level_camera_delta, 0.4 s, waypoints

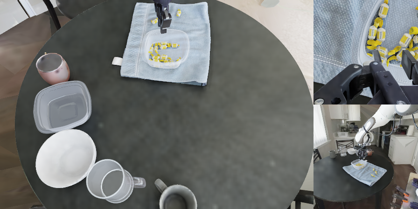R 18 537 578, 2 100 -3, 24 -4 -97, 33. Camera 655, 0 89 45, 100 0 0

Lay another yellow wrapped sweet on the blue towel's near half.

R502505455504515502499
